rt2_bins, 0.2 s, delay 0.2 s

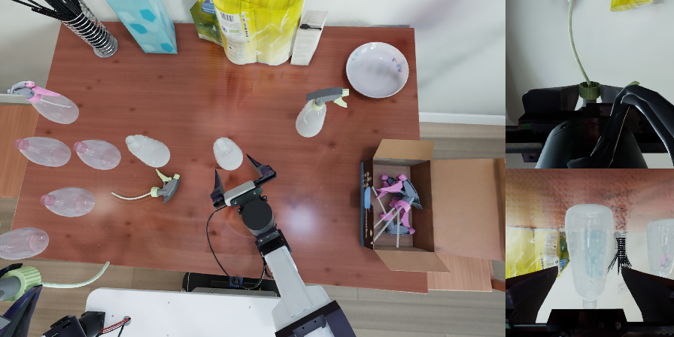R 429 -53 90, 83 48 -28, -50 86 1, 87. L 232 83 478, 79 -61 -8, 61 79 1, 28. Camera 310 -146 713, 18 7 -98, 6 -100 -6

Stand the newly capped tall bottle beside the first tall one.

0 136 133 117 128 129 128 1 128 128 128 128 128 128 255
